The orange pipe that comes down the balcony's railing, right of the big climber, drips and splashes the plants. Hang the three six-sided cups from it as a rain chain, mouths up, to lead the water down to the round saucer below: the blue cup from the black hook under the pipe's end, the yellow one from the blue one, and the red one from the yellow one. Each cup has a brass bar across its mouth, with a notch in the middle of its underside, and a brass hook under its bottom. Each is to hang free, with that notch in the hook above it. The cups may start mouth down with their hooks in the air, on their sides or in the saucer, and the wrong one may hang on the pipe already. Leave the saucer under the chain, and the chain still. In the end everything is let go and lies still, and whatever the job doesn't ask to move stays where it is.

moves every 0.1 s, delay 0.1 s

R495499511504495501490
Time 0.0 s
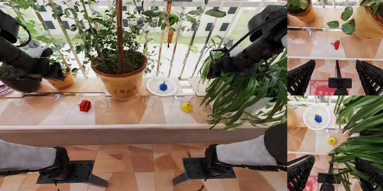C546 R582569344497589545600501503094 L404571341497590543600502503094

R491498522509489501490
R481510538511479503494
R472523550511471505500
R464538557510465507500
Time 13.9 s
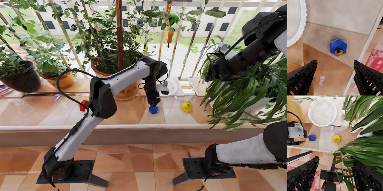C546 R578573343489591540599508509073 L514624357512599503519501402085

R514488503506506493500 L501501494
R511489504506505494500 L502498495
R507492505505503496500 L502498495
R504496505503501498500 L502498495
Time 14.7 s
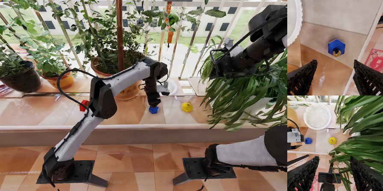C546 R582569343497589545600502503073 L514624355512599502519499402085

R499501502 L499498500
R499501501
hold
R499502501 L499498500
R500502501
R500502501
R500502500
hold
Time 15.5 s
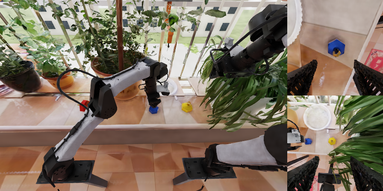C546 R582569344497589545600502503073 L514624355512599502519499402085

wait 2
L507496505504502497500
L515492509507505493500
L520500510508506492500
L525507510508506492500
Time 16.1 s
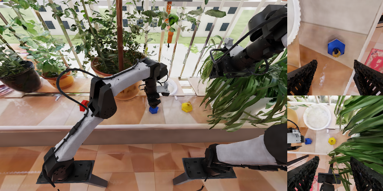C546 R582569344497589545600502504073 L515626356514599503516501401085

L521519507506504494500
L517528505504502497500
L509536500500501500500
L506537500499500501500
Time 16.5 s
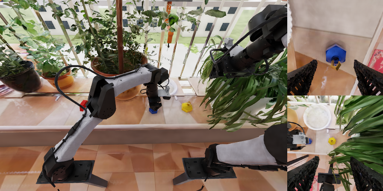C546 R582569344497589545600502504073 L517634355514599502514501401085

L506528501
L506521501
L506515502
L505515501
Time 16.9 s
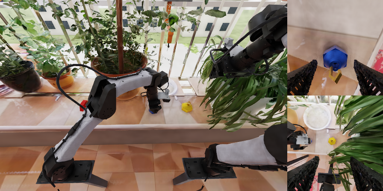C546 R582569344497589545600502504073 L518637355514599503514501401085

L504515501
L504515500
L503515500
L502515500
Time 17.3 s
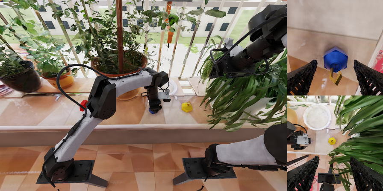C546 R582569344497589545600502504073 L519637355515599503513501401085

L500512500
L500506501
L500500501
L500497502
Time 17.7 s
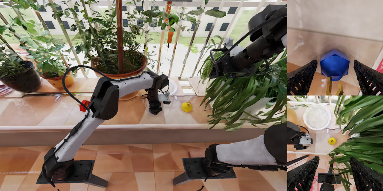C546 R582569344497589545600502504073 L519641355513599502514500401085

L500497502
L500497501
L500497501
L500497501
L500497501
L500497501
L500497501
L500497501
R500501500500500500520 L500498501501500499460
R500501500500500500520 L500498501501500499460
R499501501501500500510 L500498501500500499460
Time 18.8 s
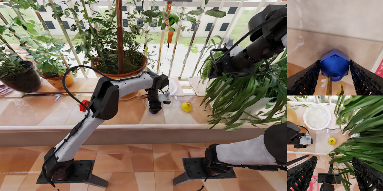C546 R582569344497589545600502504092 L519641355513599502514500401056

R499500501 L499498500500500500460
R494496508506503506500 L499498499500500500460
R489491515511506511500 L498498499500500500460
R477489518516510522500 L491491494497500503490
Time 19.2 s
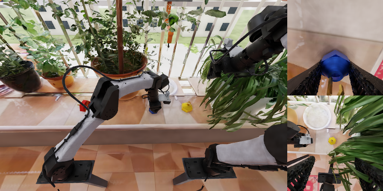C546 R581571345494589546600506501093 L519641355513599502514500401056

R467484519522513531500 L484484488495500506490
R458483515523514539500 L489461500503497503490
R453482513523513544500 L496439513511495499490
R450481513520510548500 L512417532525488488490
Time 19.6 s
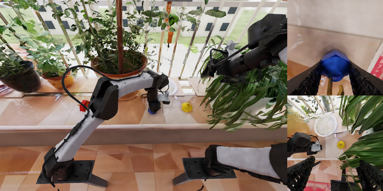C546 R573572345479578559594533490093 L518637355511599503515501401056

R450480513518507550500 L523402544535483479490
R448477513515502551500 L519394536538478473490
R446475510513498552500 L517392529539475468490
R445473508510493551500 L509401519537473465490
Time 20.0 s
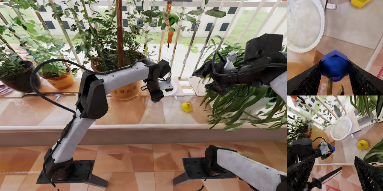C546 R560574345454557569568572486093 L520614361526591532533523408056

R446472504507489550500 L507406518536472462490
R447472501503484548500 L503416515533472459490
R447473497501480545500 L500421513531473456490
R449475493498477540500 L495427508528474453490
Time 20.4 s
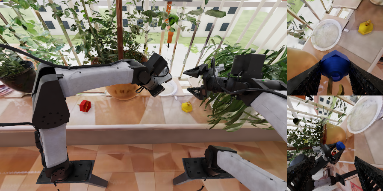C546 R546576346429531563529595486093 L518599360538570561560531426056

R450478491495474536500 L492428505526475451490
R456486493491476530500 L487427501524476449490
R460496495488477524500 L482426498523477448490
R467498499490483517500 L478434494519480453490
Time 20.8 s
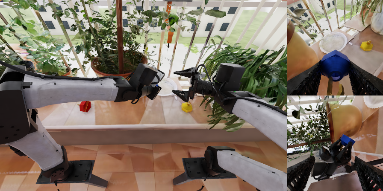C546 R532579346412513545501596474093 L513593356544545578581517444056

R472498504494488511500 L475442491516483459490
R476491505500493507500 L481452494512487469490
R479487506503495504500 L486460496509491477490
R484484505505496503500 L493464501508493483490
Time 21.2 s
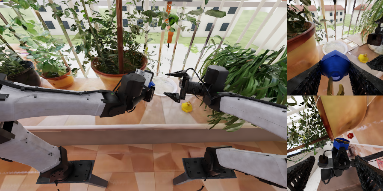C546 R524582347407510535497593464093 L507588353543529585589500455056

R489484507506498502500 L495468502507495487490
R493482507507499502500 L497469502507495489490
R494481506507500502500 L497471502506496490490
R495482505507500502500 L497472502506496490490
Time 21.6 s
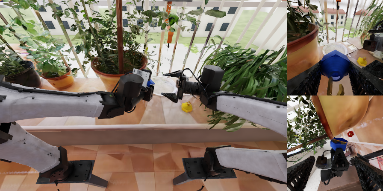C546 R523582348406510533497593463093 L507587353543527586590497456056

R495482505507500502500 L497472502506496491490
R496483505507500501500 L498474501506497492490
R496483505507500501500 L499481501504498494490
R496486504506500501500 L500488501503499496490
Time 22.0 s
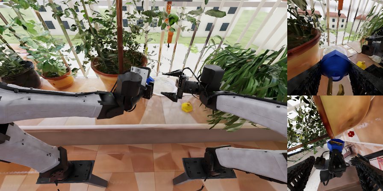C546 R522580348406509533496594465093 L506581353542520589591493458056

R498491503504500501500 L501495501
R499497502
hold
L501502500
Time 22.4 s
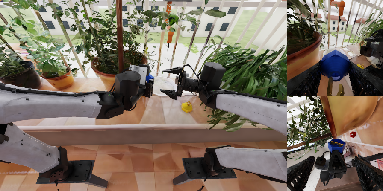C546 R521578349406507533496595469093 L506580353542517589591492459056

L501502500
hold
L501502500
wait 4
R498502501501501501500
R496503502502502502500
R486507506
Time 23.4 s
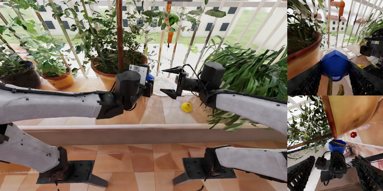C546 R521577349406505534495595470093 L506580353542517589591492459056

R478513509499501502500
R471514511497501501490
R469509513498501501490
R468502512500501501494
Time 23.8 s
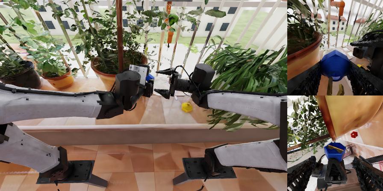C546 R511582352405506531495594467083 L506580353542517589591492459056

R468498511502500501500
R480498508
R492499506
R501498504
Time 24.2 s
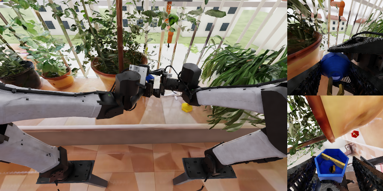C546 R503582354405506530495594467083 L506580353542517589591492459056

R502497503
R501498502
R501498501
hold
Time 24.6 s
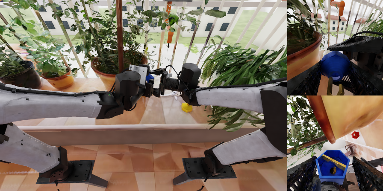C546 R503581354405505531494595468083 L506580353542517589591492459056

hold
hold
hold
R500500500500500500460
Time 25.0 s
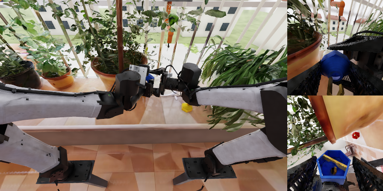C546 R503581354405505531494595468083 L506580353542517589591492459056

R500500500500500500460
R500500500500499500460
R501501500500499500460
R500501499500499500460 L500500500499500500514
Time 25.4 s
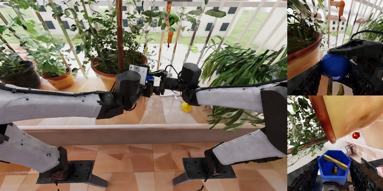C546 R503581355405505532494595468064 L506580353542518589591492459056

L500501501499500501514
L497507498498499504513
L493514496496498507500
R500500497500497500490 L486512483496497508500
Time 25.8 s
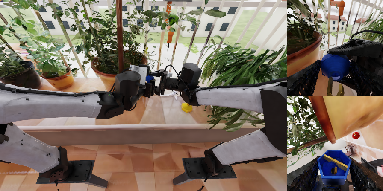C546 R503581355405505532494595468064 L506580353542518589591492459068

R499499494500495500490 L480508470496496508500
R504501504505500498490 L475498457498498505500
R510502515510505496490 L471489453499498502500
R516508526517510490490 L475487467500498498500
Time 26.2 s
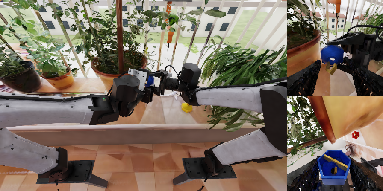C546 R504582355405505532495595470064 L503578342543520588590496457068

R520512533522514485490 L482490480501497496500
R523502533531517481490 L487502493499496499500
R525494532537519479490 L491509497498497501500
R526492532539519475490 L492507498498497500500
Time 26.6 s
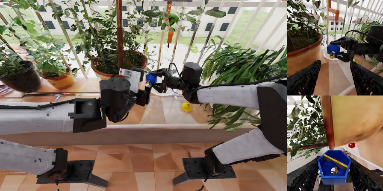C546 R510583364411508545506600494064 L501574337544517588590493456068

R527489532540520473490 L492507498499497500500
R527491534539519470490 L492507498499497500500
R527494534537519468490 L492507498
R526493534536519466490 L493503499
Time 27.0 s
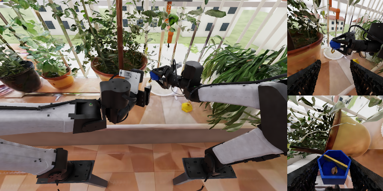C546 R516583373423511563533591525064 L500576337543518588590494457068

R526493534534519465490 L495499499
R526493534532519463490 L497498500
R526494534530519462490
R527496534527519459490
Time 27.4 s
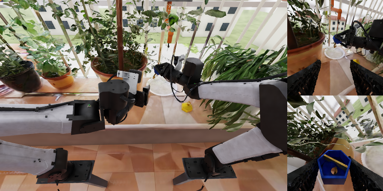C546 R523579382438510578564564543064 L499575337542517589591492459068

R527498533525520457490
R526498532522518457490
R525500530519517458490
R516499525513511466490
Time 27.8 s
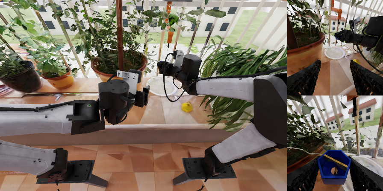C546 R530578392456511589588525540064 L499575337542517589591492459068

R509498521508506473490
R503493517505502482490
R501489515503499489490
R501488512502499494490
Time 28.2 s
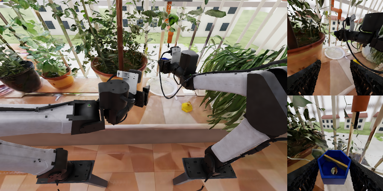C546 R530575398461512591592504539064 L499575337542517589591492459068

R501489510501499496490
R502494506
R501499503
R501502501
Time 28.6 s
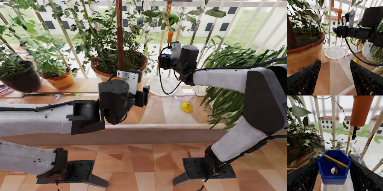C546 R531572400462510592592502538064 L499575337542517589591492459068

R501503501
R501502501
hold
hold
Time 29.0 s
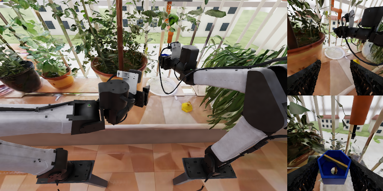C546 R531573400462512592592501538064 L499575337542517589591492459068

hold
hold
hold
hold
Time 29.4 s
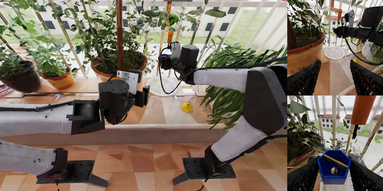C546 R531573400461513591592500539064 L499575337542517589591492459068

hold
R498500500500498500490
R497501500499495500490
R500499504498492500490
R504497507498490500490
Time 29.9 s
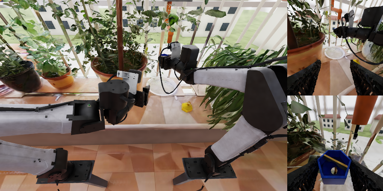C546 R531573401458513590591501542064 L499575337542517589591492459068

R509493512499491500490
R512491514500492501490
R509492513500494500490
R507493510501496500490
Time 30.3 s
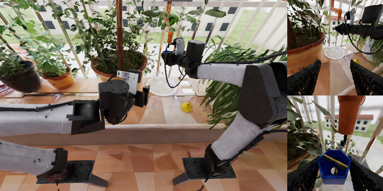C546 R537568407453511587588501547064 L499575337542517589591492459068

R501497504
R498501500
R497503499
R498503499
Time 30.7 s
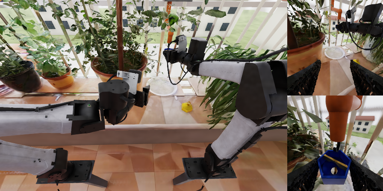C546 R537567408451511587587500549064 L499575337542517589591492459068

R499503500
R499503500
R499502500
hold
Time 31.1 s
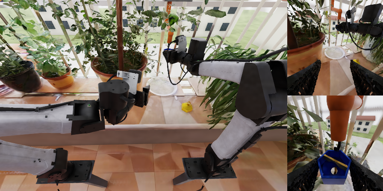C546 R537568408451511586587500549064 L499575337542517589591492459068

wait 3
R500501500499500500490
R500502500498501500490
R500499500497501500490
R500495500497501500490
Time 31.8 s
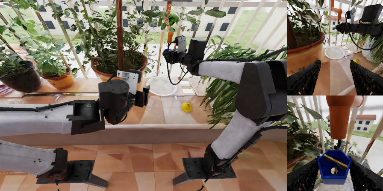C546 R537569408451513586587501549064 L499575337542517589591492459068

R500487500
R500482500
R501478499501501500490
R501475499503501501490
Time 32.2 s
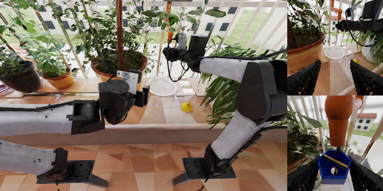C546 R537563409451514586587502549064 L499575337542517589591492459068

R501482498
R501487497
R501491497
R501491497
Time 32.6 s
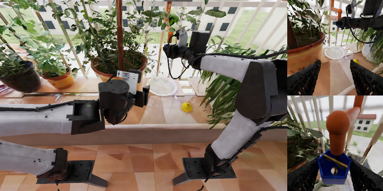C546 R537562409451513586587501549064 L499575337542517589591492459068

R501491497
R500490497
R501490497
R502490497
R502491498
R501491497
R501491497
R502492498
R501495499
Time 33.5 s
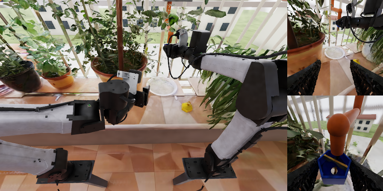C546 R537560408451512586587501549064 L499575337542517589591492459068

hold
hold
R501502501
R501502501
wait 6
R500502501
R500502502
R501501505
R501500508
R499500511
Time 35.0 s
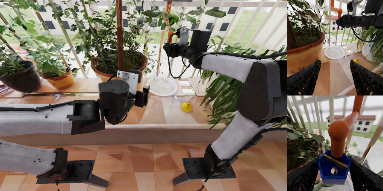C546 R537559408451511586587501549064 L499575337542517589591492459068

R497502513
R495506515501498500490
R494507516502497500490
R495516512501497500490
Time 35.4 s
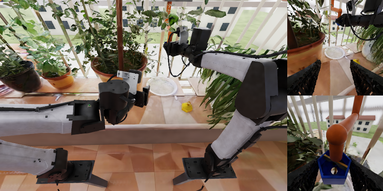C546 R537558410451511587587501549064 L499575337542517589591492459068

R495525509500497500490
R498521505499499500490
R501518503498500499490
R501519503497500499490
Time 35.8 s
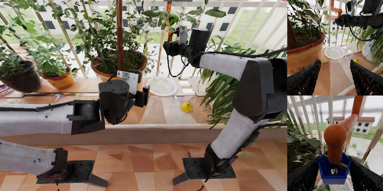C546 R537558411451509587587500549064 L499575337542517589591492459068

R500518503497500499490
R500518503497500499490
R500518503497500499490
R500518502497499499490
R500518502497499499490
R499516502
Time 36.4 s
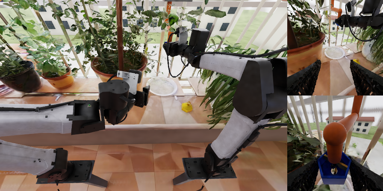C546 R537560411451511587587501549064 L499575337542517589591492459068

R499513503
R499509503
R500507503
R500505502
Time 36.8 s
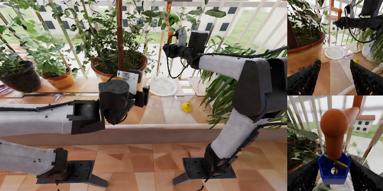C546 R537563412452512587587501549064 L499575337542517589591492459068

hold
hold
hold
R500500500500500500525 L495507500500500509526
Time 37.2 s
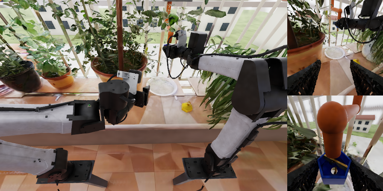C546 R537563412452512587587501549064 L499575337542517589591492459068

R499500500500500500525 L489514500500500517526
R499500500500500500523 L475523501501500530514
R499502499 L462527500502501539500
R501494494501499500500 L447527501502501545500
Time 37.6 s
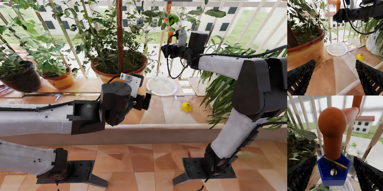C546 R537562412452510587587500549088 L495583337538527589590513458093

R502485488503499500500 L439523501502502546500
R509495477499499499500 L437523501500505547500
R514503467495499499500 L437527499497507549500
R525518455488504493506 L438529498493510549500
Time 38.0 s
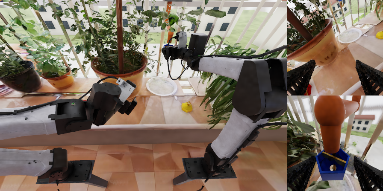C546 R540566409453514587588502548088 L475589339524539589575550457093

R533533449481508488506 L439530497491512548500
R526537446476508480500 L439531497488516546500
R519538448472507474500 L439532496486519545500
R516540449470505469500 L439532496483522542500
